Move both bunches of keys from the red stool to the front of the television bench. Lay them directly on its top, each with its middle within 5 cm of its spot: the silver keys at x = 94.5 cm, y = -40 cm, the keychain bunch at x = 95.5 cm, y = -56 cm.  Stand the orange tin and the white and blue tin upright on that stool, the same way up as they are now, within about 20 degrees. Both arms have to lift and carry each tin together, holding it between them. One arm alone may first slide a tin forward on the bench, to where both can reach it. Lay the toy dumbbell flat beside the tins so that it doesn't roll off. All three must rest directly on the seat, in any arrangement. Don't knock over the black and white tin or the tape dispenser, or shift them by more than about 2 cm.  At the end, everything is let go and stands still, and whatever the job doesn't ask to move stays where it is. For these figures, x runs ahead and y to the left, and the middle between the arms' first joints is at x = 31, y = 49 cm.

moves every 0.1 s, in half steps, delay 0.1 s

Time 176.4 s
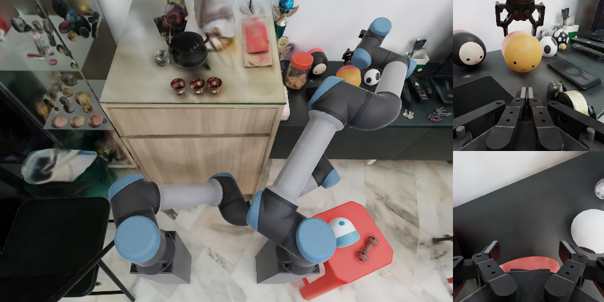C559 R662725508513594530592500460078 L628725444551533579584501445001

R503498507493500503500 L497492508
R503496509 L497490508498496502499
R503496509 L497492508
R503496507 L497492506
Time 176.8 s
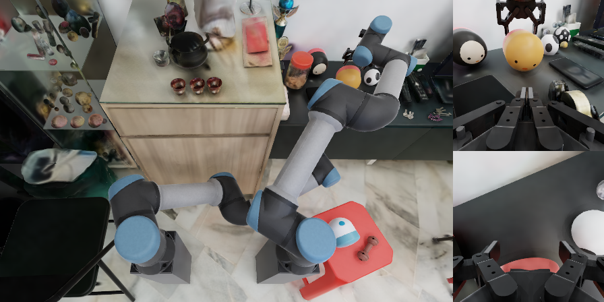C559 R662725508512595528592500460078 L627726445550535579584501446001

R501496504 L499492506
R502494502 L499492504
R500494502 L499492504
R500494500 L500494502
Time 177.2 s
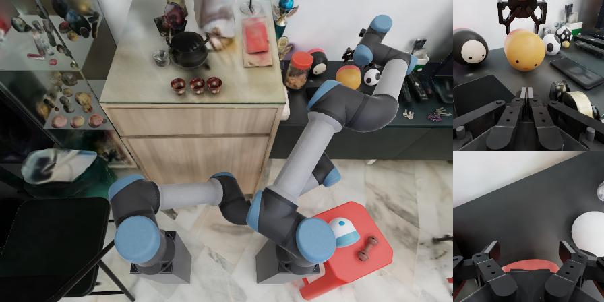C559 R662725509512596527592500460078 L627725445549536579585501447001

L500494502
hold
hold
hold
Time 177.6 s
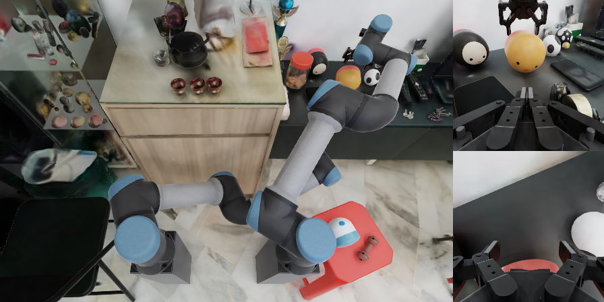C559 R662725509512596527592500460078 L627724445549535579585501447001

hold
hold
hold
R500496500
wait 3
